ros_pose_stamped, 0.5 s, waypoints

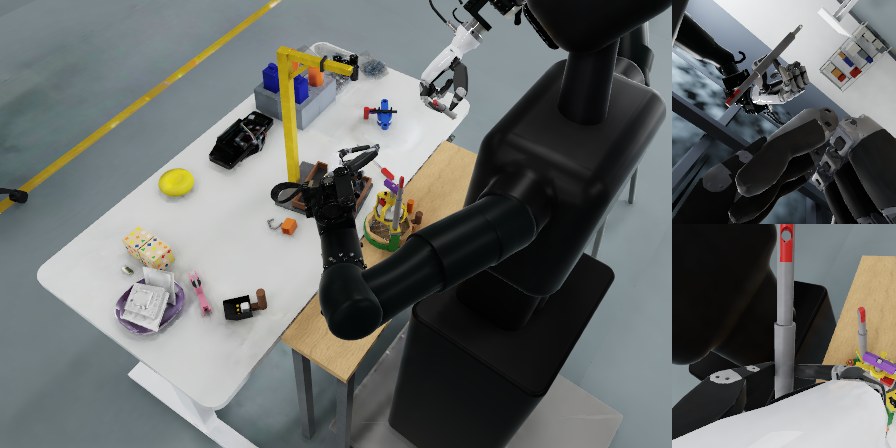R 269 -91 361, -59 53 -61, 81 47 -36, 14, tips -15 126 190, -16 168 199, -26 128 150, -48 134 143, -69 139 137. L 325 93 356, 1 -98 21, 78 -12 -61, 27, tips 57 132 192, 60 181 201, 60 135 146, 80 139 136, 101 145 128. Camera -145 775 1143, 40 -48 -78, -77 -64 0
right_pose: {position: {x: 0.2688, y: -0.0907, z: 0.3612}, orientation: {x: -0.511, y: -0.737, z: -0.058, w: 0.438}}
right_gripper: {position: 0.0137}
right_thumb: {thumb_x: -0.0147, thumb_y: 0.1263, thumb_z: 0.1902}
right_index: {index_x: -0.0164, index_y: 0.1684, index_z: 0.1995}
right_middle: {middle_x: -0.0263, middle_y: 0.1275, middle_z: 0.1497}
right_ring: {ring_x: -0.0477, ring_y: 0.1339, ring_z: 0.1435}
right_little: {little_x: -0.0688, little_y: 0.1393, little_z: 0.1373}
left_pose: {position: {x: 0.3255, y: 0.0931, z: 0.3563}, orientation: {x: 0.270, y: 0.568, z: -0.699, w: 0.340}}
left_gripper: {position: 0.0270}
left_thumb: {thumb_x: 0.0574, thumb_y: 0.1315, thumb_z: 0.1917}
left_index: {index_x: 0.0601, index_y: 0.1813, index_z: 0.2011}
left_middle: {middle_x: 0.0598, middle_y: 0.1354, middle_z: 0.1461}
left_ring: {ring_x: 0.0797, ring_y: 0.1393, ring_z: 0.1362}
left_little: {little_x: 0.1006, little_y: 0.1446, little_z: 0.1283}

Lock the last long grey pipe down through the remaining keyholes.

right_pose: {position: {x: 0.2689, y: -0.0906, z: 0.3612}, orientation: {x: -0.511, y: -0.737, z: -0.059, w: 0.438}}
right_gripper: {position: 0.0000}
right_index: {index_x: -0.0164, index_y: 0.1682, index_z: 0.1994}
left_pose: {position: {x: 0.3237, y: 0.0655, z: 0.3900}, orientation: {x: 0.517, y: 0.473, z: -0.589, w: 0.403}}
left_gripper: {position: 0.0299}
left_thumb: {thumb_x: 0.0574, thumb_y: 0.1317, thumb_z: 0.1917}
left_index: {index_x: 0.0601, index_y: 0.1812, index_z: 0.2010}
